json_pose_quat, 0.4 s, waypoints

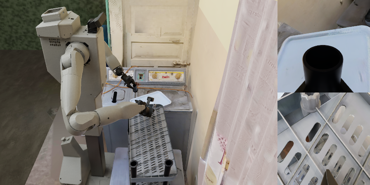R 494 -162 536, 31 59 -75, 90 -44 3, 0. L 324 336 423, 75 -44 -49, -65 -64 -41, 31. Camera 567 -1598 1704, -9 82 -56, 99 11 0
{"right": {"position": [0.494, -0.162, 0.536], "rotation": [0.177, -0.791, -0.498, -0.308], "gripper": 0.000}, "left": {"position": [0.324, 0.336, 0.423], "rotation": [0.009, 0.753, -0.424, 0.503], "gripper": 0.031}}

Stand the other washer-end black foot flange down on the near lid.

{"right": {"position": [0.487, -0.162, 0.528], "rotation": [0.179, -0.796, -0.499, -0.292]}, "left": {"position": [0.290, 0.368, 0.399], "rotation": [0.088, 0.771, -0.392, 0.494], "gripper": 0.000}}
